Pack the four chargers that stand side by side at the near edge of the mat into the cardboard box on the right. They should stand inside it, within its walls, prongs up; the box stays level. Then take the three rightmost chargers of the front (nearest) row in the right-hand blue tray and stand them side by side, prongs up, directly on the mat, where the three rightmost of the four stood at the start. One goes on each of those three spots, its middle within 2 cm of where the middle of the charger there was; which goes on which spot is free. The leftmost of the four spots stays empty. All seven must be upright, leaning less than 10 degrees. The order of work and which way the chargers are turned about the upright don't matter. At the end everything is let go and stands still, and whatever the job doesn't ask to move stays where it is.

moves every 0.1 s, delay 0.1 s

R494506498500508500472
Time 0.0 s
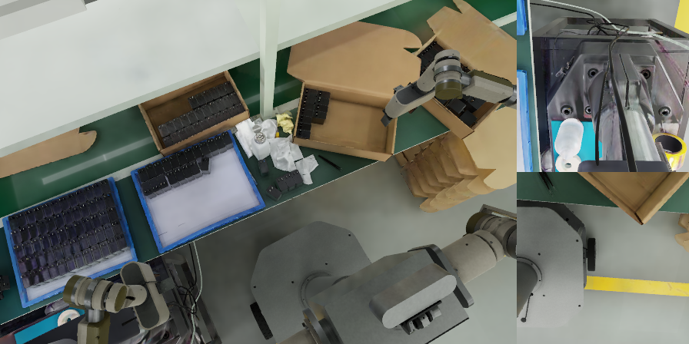C573 R603750372500600503588499548084 L432751242501600500547499412084

R487509497500517500472 L502501499
R475520493500521500491 L502501499
R464529490501525500500
R457536487500528500500
R454540486500529500500
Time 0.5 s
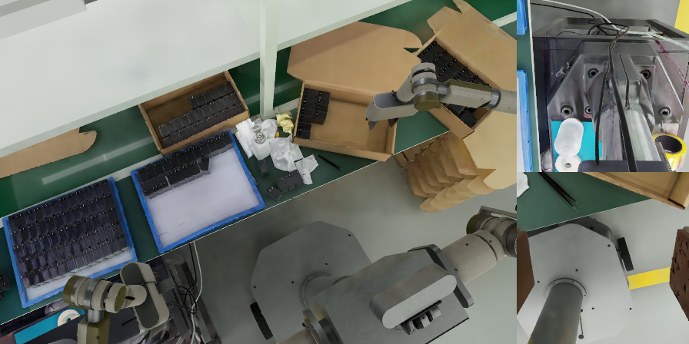C573 R591761369500600502599500511057 L432751242501600500547499412084

R454540485500530500500
R453540485499532500500
R454541486499532500500
R454542485500532500500
R454543485500531500500
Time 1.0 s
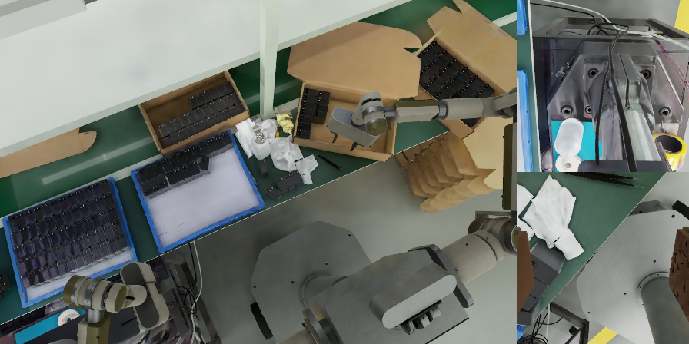C573 R566783361500600500587500450057 L432751242501600500547499412084

R455543485500529500500
R457544485500526500500
R458545486499524500500
R464541488499518500500
R471538490500513500500
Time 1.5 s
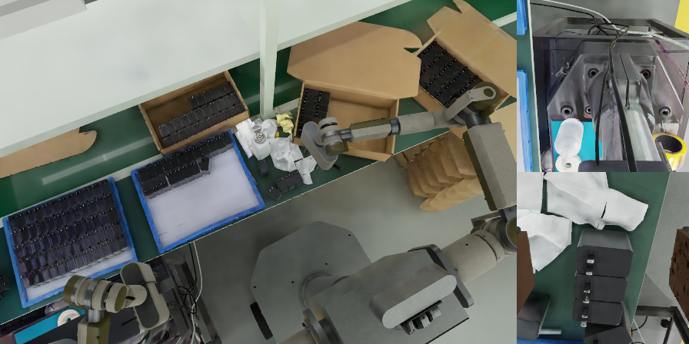C573 R544807354500600499550499413057 L432751242501600500547499412084

R480528493501507500500
R487518495
R493507497
R497499500
R498498501
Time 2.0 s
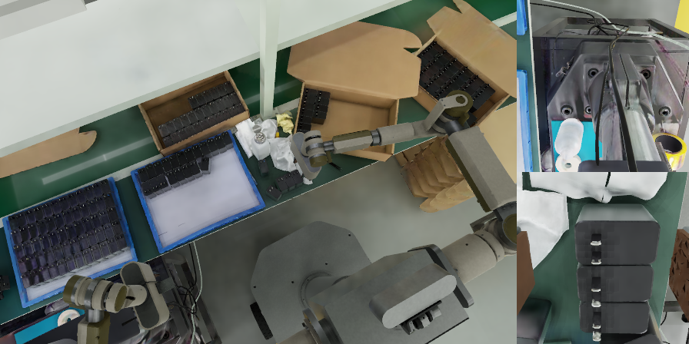C573 R536819351500600499542499409057 L432751242501600500547499412084

R499498501
R499497501
R498497501
R499498501
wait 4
R497509499500499500472
R493518498499499500472
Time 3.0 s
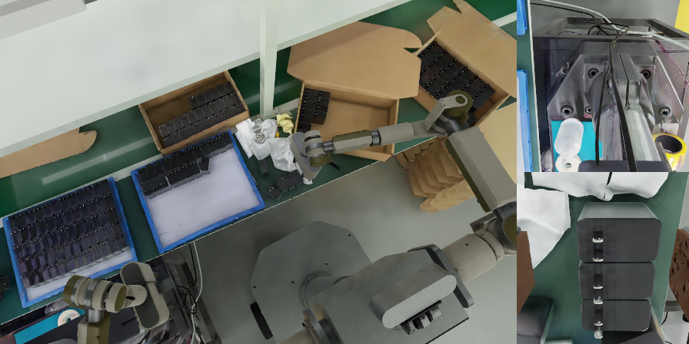C573 R535819352500600500542500409048 L432751242501600500547499412084

R492524497499499500491
R493527497
R496522497
R499516499
R500508500500500499470
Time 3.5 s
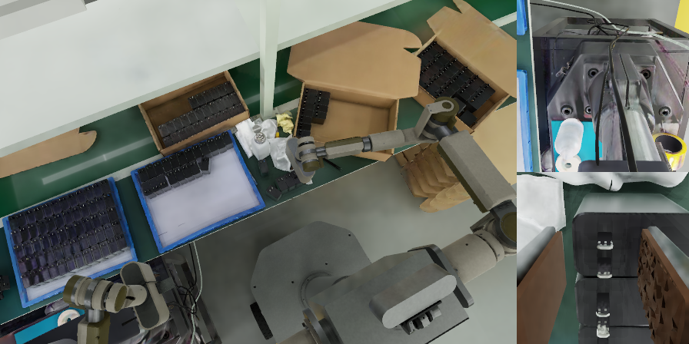C573 R532830351500600499543499410030 L432751242501600500547499412084

R500502500500500499470
R500500499500500500492
R500500500500500500495
R500500500500500500495
R500500500500500500495
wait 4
R502492501
R504484501
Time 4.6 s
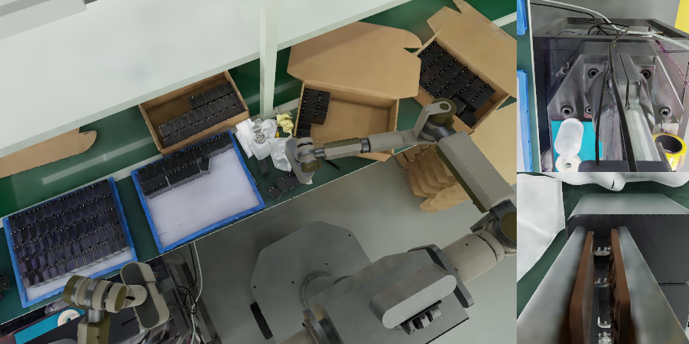C573 R532831351500600499543499410006 L432751242501600500547499412084

R504467503
R504454504
R509446514501504501495
R515445523501508501495
R525458537501511500495
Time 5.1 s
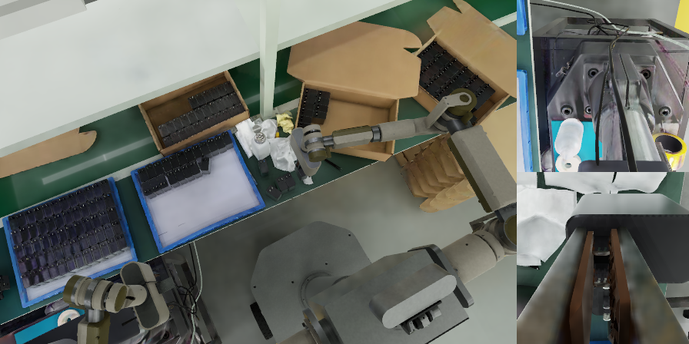C573 R536811354500600499539499408006 L432751242501600500547499412084

R532472544500513500495
R537485549500516501495
R537494552500517501495
R538499550500517500495
R539500551500517500495
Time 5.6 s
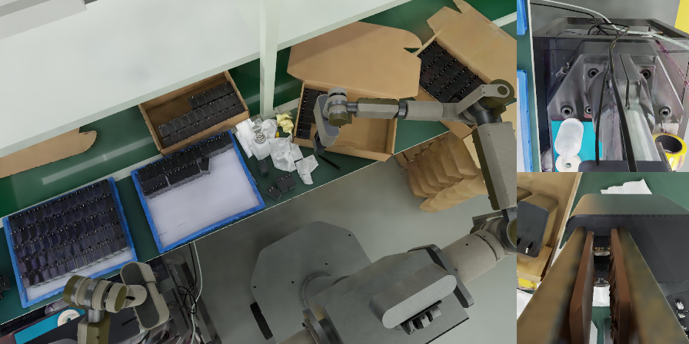C573 R553800378499600499514499401006 L432751242501600500547499412084

R538501551500516500495
R538502550500516500495
R532508542500514500495
R527513534500511500495
R517515521500507500495
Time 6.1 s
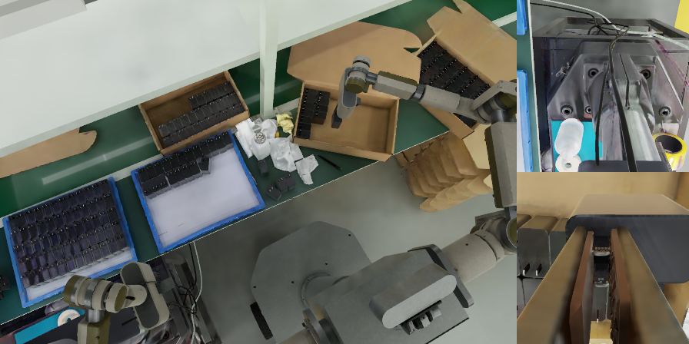C573 R572802404499600500485500401006 L432751242501600500547499412084

R509516510500503500495
R504510503
R501503501
hold
hold
